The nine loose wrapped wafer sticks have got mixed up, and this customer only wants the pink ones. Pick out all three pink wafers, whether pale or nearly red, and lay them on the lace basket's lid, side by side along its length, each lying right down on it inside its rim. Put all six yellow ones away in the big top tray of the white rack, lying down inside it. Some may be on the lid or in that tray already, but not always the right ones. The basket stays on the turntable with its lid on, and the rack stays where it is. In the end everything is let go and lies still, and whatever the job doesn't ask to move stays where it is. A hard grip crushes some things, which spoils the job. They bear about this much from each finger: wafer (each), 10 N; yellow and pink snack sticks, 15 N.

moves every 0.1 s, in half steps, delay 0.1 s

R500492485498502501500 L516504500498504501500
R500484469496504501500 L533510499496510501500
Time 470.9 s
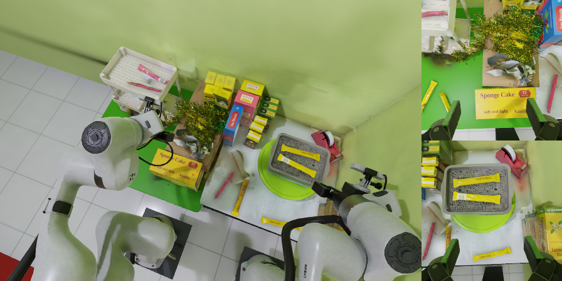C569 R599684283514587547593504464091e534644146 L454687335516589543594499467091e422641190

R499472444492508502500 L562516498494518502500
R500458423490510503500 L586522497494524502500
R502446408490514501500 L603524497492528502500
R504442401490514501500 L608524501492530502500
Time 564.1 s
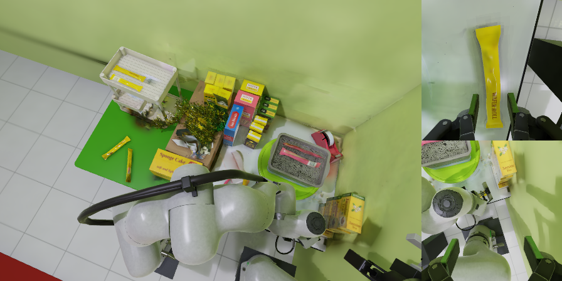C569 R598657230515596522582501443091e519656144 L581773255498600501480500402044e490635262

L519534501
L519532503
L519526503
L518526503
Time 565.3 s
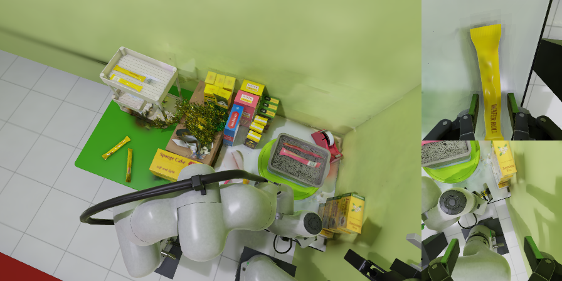C569 R598657230515596522582501443091e519656144 L581780255497600500480500402044e494639263

L513510503
L509508502
L504504501
hold
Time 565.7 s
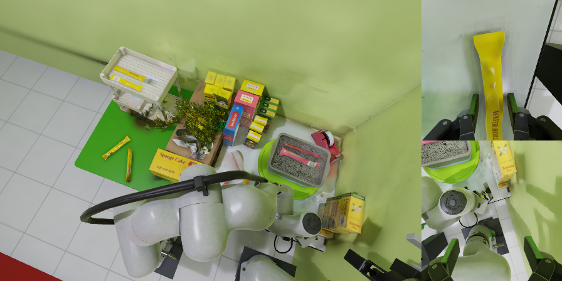C569 R598657230515596522582501443091e519656144 L583781255500600501481500402044e495639263

hold
L500500500498500501476
L500500500498500501476
L498500501498500501479
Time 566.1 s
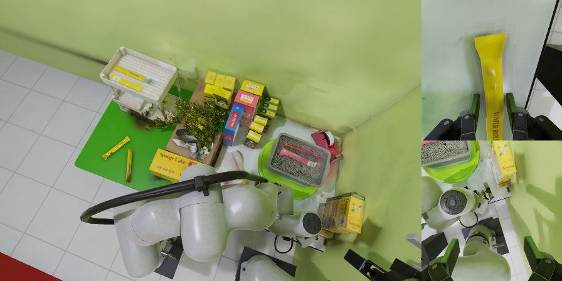C569 R598657230515596522582501443091e519656144 L583781255500600501481501402037e495640263

L496504499499500502489
L494504500
L494504500
L494494500
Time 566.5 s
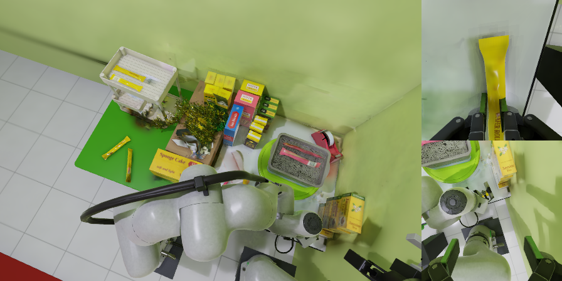C569 R598657230515596522582501443091e519656144 L584781255500600501481501402020e495639263

L494484500
L494462500
L494440500
L494426500
L491418498
L487426499
L485440498
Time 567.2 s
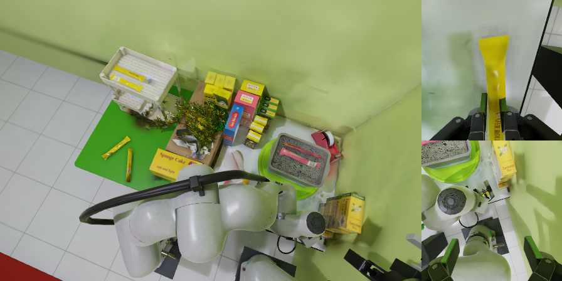C569 R598657230515596522582501443091e519656144 L585775255500600501482501402020e493637263

L482458497
L482470497
L482476495
L482478495
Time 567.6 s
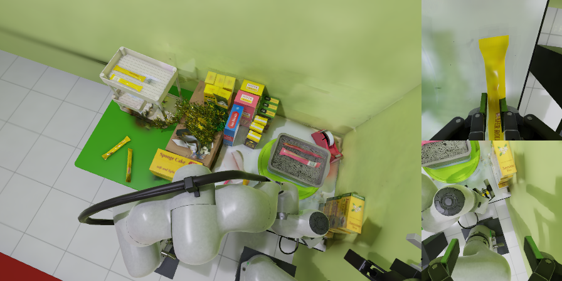C569 R598657230515596522582501443091e519656144 L585772256501600501482501402020e491636262

L482478495
L482478495
L485478498
L487482499
L490488501
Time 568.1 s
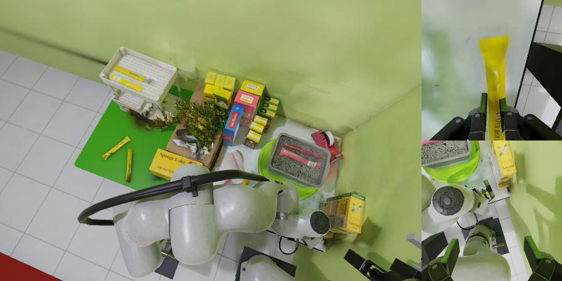C569 R598657230515596522582501443091e519656144 L584770255499600500481500402020e490635262

L492496500
L496502499
L500504500
L504504499
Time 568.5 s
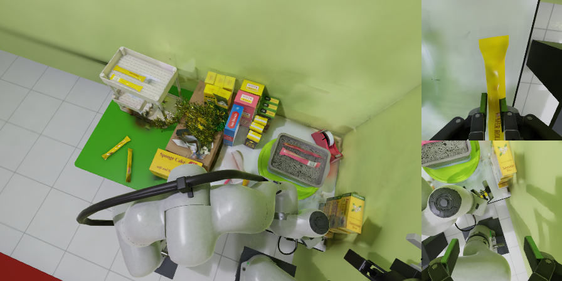C569 R598657230515596522582501443091e519656144 L582768255499600500481500402020e488633262

L506502500
L506502500
L506502500
L506502500
L506502500
L506502498
L506502498
L506502498
L506502498
L506502498
L506502498
L506504498
L504504499
L504504499
L502504499
hold
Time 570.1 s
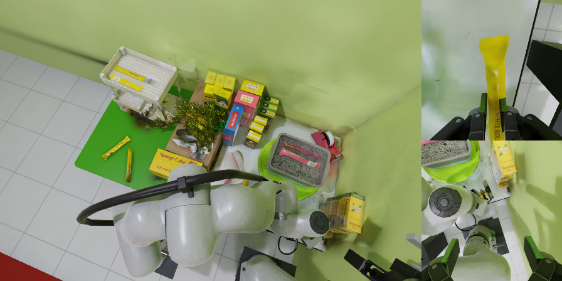C569 R598657230515596522582501443091e519656144 L583768255499600500481500402020e488633262

hold
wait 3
L484488517
L468478536502502499500
L449466556
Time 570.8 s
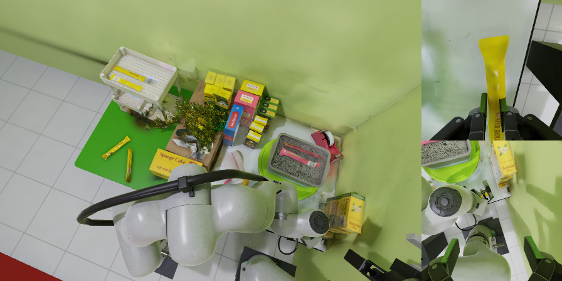C569 R598657230515596522582501443091e519656144 L583769256499600500481500402020e488633262

L429454567504504499500
L418448570
L411442568504506499500
L410442564504506499500
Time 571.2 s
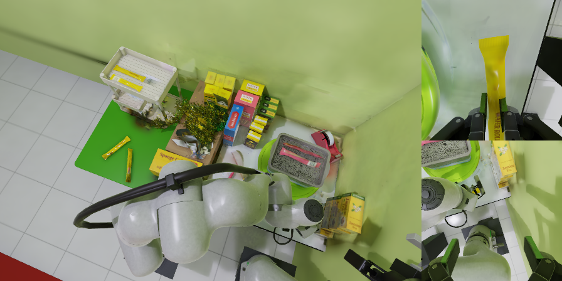C569 R598657230515596522582501443091e519656144 L578765265499600500480500402020e483630263

L409444560504506499500
L407446561504504499500
L407446561504504499500
L409448560504504499500
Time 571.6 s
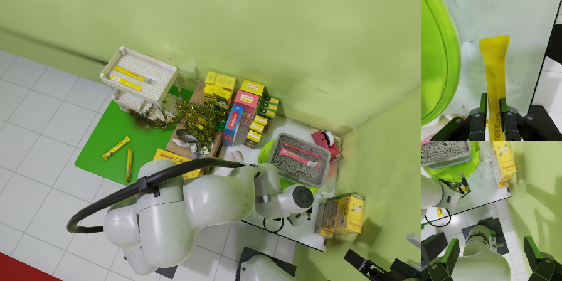C569 R598657230515596522582501443091e519656144 L569759275500600501479501402020e474625262

L409448560504506501500
L407448561506506500500
L407448561504504501500
L405448561505504503500
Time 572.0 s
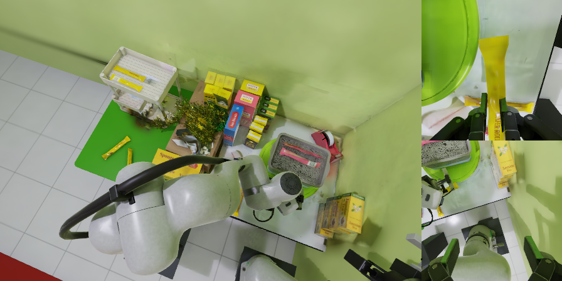C569 R598657230515596522582501443091e519656144 L560753285501600502477502403020e465620259

L403446562505504503500
L402448560505504503500
L404448559503504503500
L404448557503504503500
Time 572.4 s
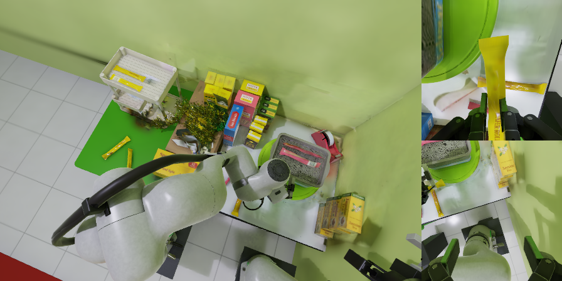C569 R598657230515596522582501443091e519656144 L551746295503600504476504403020e458618255

L405450555503504503500
L405450555503504503500
L405450553501504504500
L407452553501504504500
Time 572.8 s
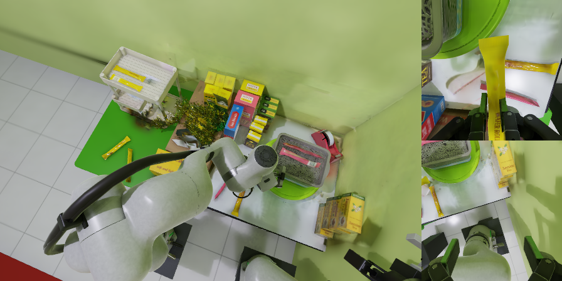C569 R598657230515596522582501443091e519656144 L542740306503600505474506404020e451616252

L409452552
L409454552501504504500
L410456550
L410458550501504504500
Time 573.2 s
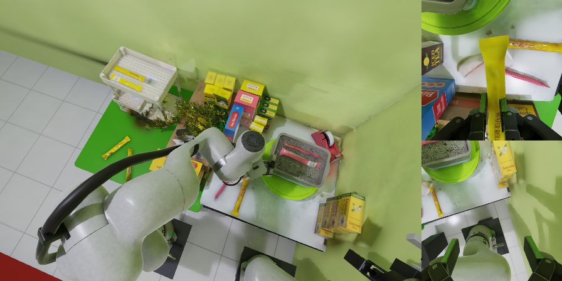C569 R598657230515596522582501443091e519656144 L532734316503600506473507404020e445615249

L410460550
L412462549501506504500
L410464552501506504500
L410464552501506504500
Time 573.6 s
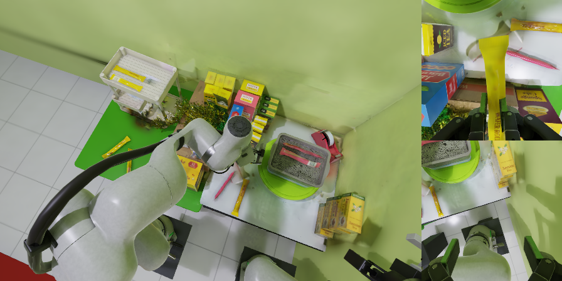C569 R598657230515596522582501443091e519656144 L522729326504600507472508404020e441615247

L411464553501504504500
L411464553501504504500
L412464557502506506500
L414464557502506506500
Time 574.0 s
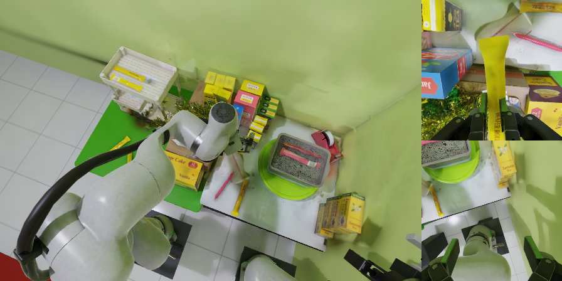C569 R598657230515596522582501443091e519656144 L512725336505600508471509405020e439615246

L414464559502506506500
L415464561500506506500
L416466558500506508500
L417466560500506508500
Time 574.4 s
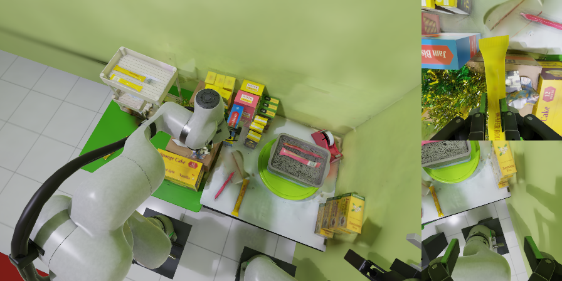C569 R598657230515596522582501442091e519656144 L502721346506599509470511405020e437615246

L419468560500506508500
L419470562500506506500
L420472563498506507500
L419474566498506507500
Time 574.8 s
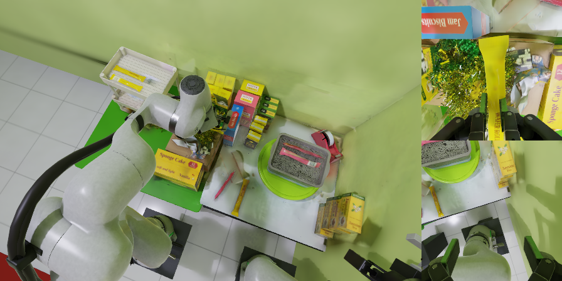C569 R598657230515596522582501442091e519656144 L492716355506599511468513406020e436615247

L420476565498504509500
L423478567498504509500
L423478567498506507500
L422480565496506507500
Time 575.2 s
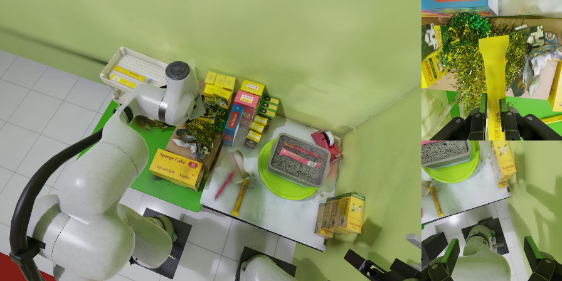C569 R598657230515596522582501442091e519656144 L482712366507599513467514407020e436615250

L421482567496506507500
L423484567495504505500
L427484566495504505500
L429488565495504504500
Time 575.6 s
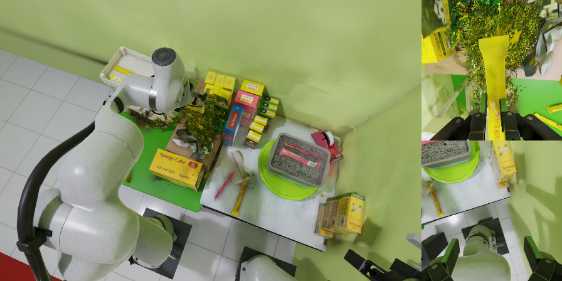C569 R598657230515596522582501442091e519656144 L471709377506599514465515407020e437615255

L429490567495504504500
L431492567494504502500
L429494567494506502500
L430496569494506502500
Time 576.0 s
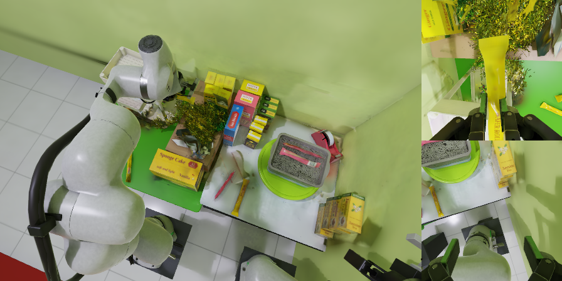C569 R598657230515596522582501442091e519656144 L461707387505599515464516408020e439616262

L429498567494504502500
L430500569494504502500
L430502569494504502500
L432502569494506502500
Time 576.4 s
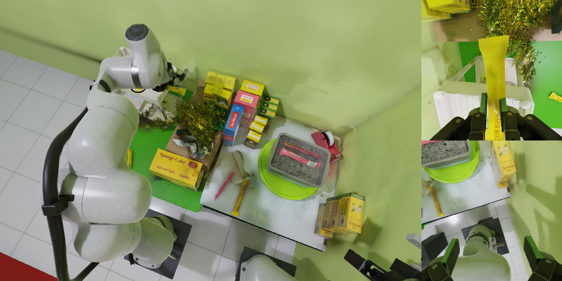C569 R598657230515596522582501442091e519656144 L451706398506599516463517409020e441618270

L430502569494506502500
L430500571496504501500
L430500571496504501500
L430500571496504501500
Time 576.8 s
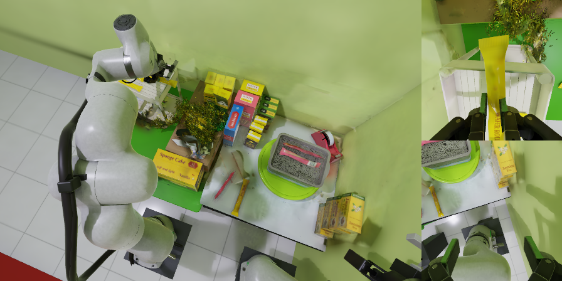C569 R598657230515596522582501442091e519656144 L441707408506598517461518409020e442622279

L430502571494506500500
L430502571494506500500
L429502573494506500500
L429502575496504501500
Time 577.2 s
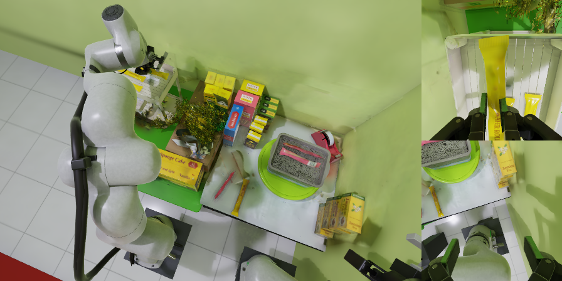C569 R598657230515596522582501442091e519656144 L432707418507598517460519410020e442627289

L431500575496504501500
L431508575496504501500
L433514574496506499500
L435518572496506499500
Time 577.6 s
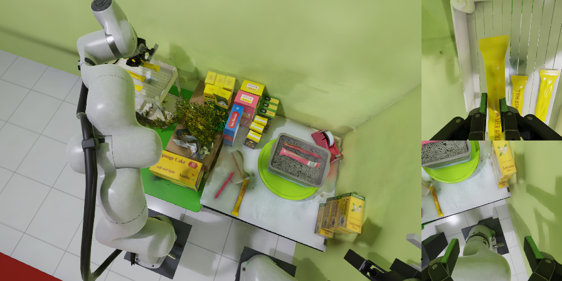C569 R598657230515596522582501442091e519656144 L421707429507598518459519411020e440634300

L449540557496504499500
L464554541494504500500
L480560526494502500500
L490550515
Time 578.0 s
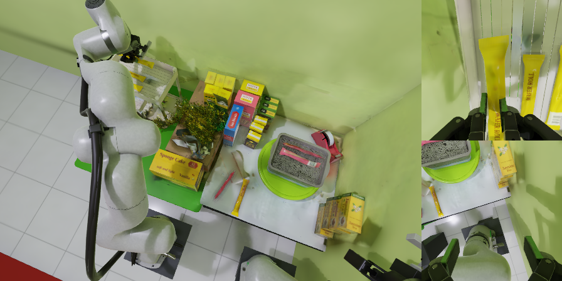C569 R598657230515596522582501442091e519656144 L414713437507598518458519411020e437643309

L494538510
L495528505
L495522504
L497520503
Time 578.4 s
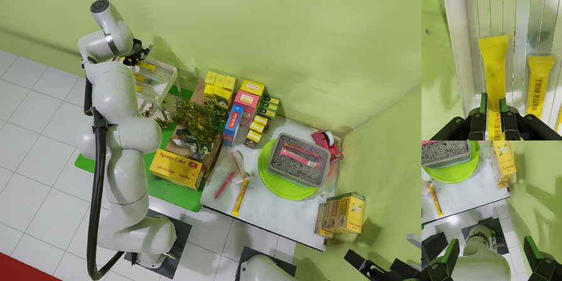C569 R598657230515596522582501442091e519656144 L413720438507599515458517411020e437647312

L497518505
L497518505
L497518505
L497518505
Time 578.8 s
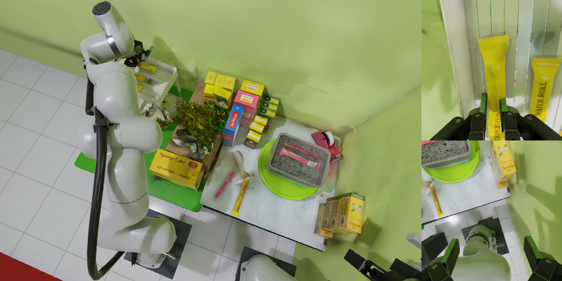C569 R598657230515596522582501442091e519656144 L413723439507599515458517411020e437648313

L497516505
L497510503
L496506501
L496502501
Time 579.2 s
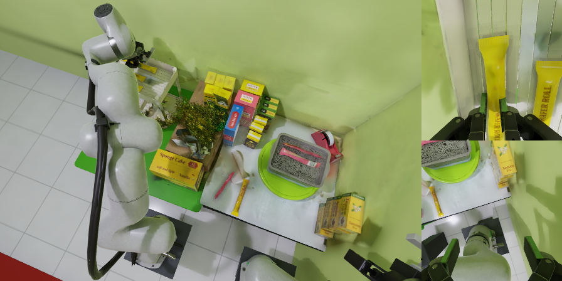C569 R598657230515596522582501442091e519656144 L414725440507599515458517411020e437649313

hold
hold
hold
hold
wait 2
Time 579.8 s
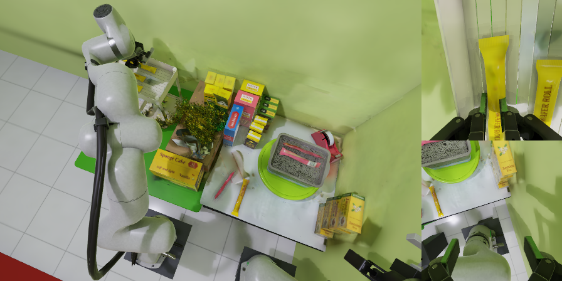C569 R598657230515596522582501442091e519656144 L413725440507599516458517411020e436649313

hold
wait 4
L499500498501500502506
L499500498501500502506
L499470498501500502505
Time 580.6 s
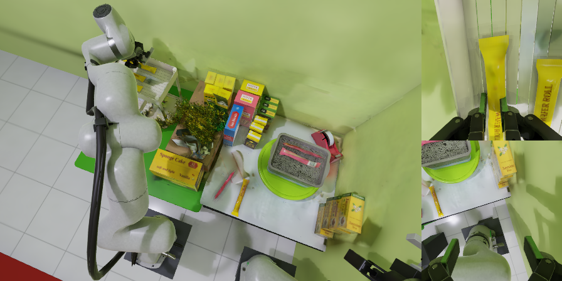C569 R598657230515596522582501442091e519656144 L413725440508598516458518411024e436649313

L499442496
L510408483
L517384464
L533402437494492500500
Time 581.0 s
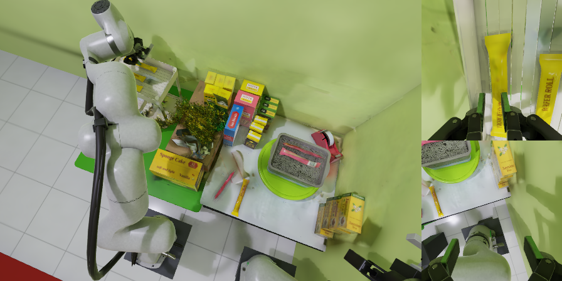C569 R598657230515596522582501442091e519656144 L414718441508598518457520412026e436647312

L546430419492486500500
L560466403490480501500
L567494390488476501500
L566504384490474503515
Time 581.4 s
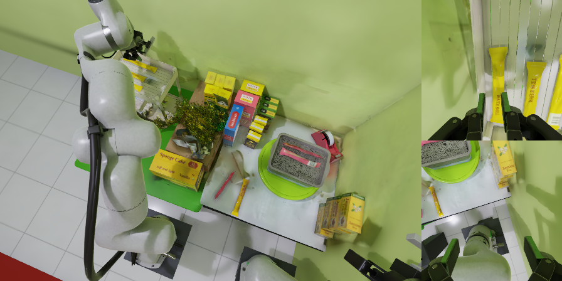C569 R598657230515596522582501442091e519656144 L420707435507598518461519410026e438640306

L561506384493474504515
L557504383494474502513
L556504381496472501500
L555502381496472501500
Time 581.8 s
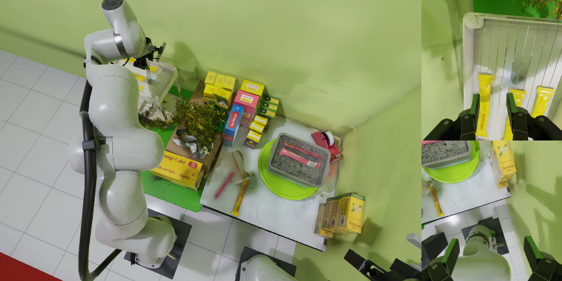C569 R598657230515596522582501442091e519656144 L431707424505599515471516406042e442631296

L553502382496472501500
L555504383496472501500
L554504386498472501500
L554506388498474501500
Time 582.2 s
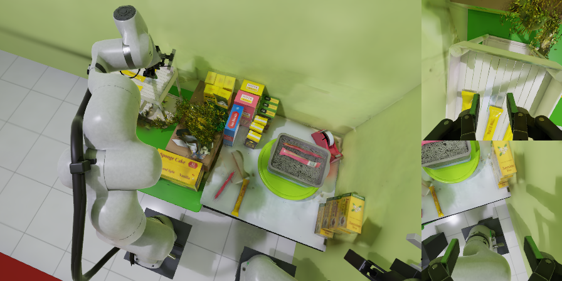C569 R598657230515596522582501442091e519656144 L440707412502599514482514403042e443624284

L555508390498474501500
L555510390498474501500
L555512392498474501500
L556514393498474501500
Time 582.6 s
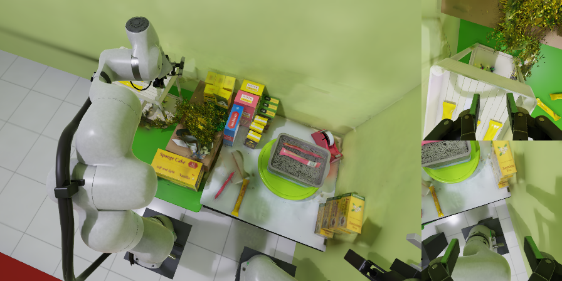C569 R598657230515596522582501442091e519656144 L449708400501599513493513401042e443620274

L556516395498472501500
L554518396500472500500
L553520398500472500500
L551522399500474500500
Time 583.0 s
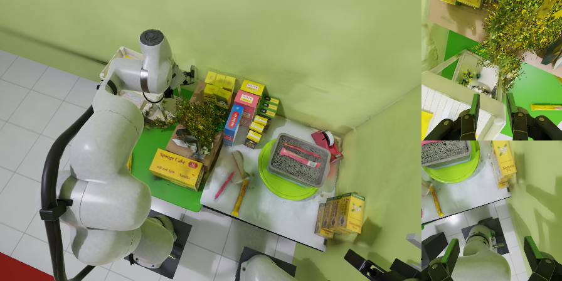C569 R598657230515596522582501442091e519656144 L459710388499599511505511401042e441617266

L551522399500474500500
L550524401500474500500
L550524401500474500500
L550526403500474500500
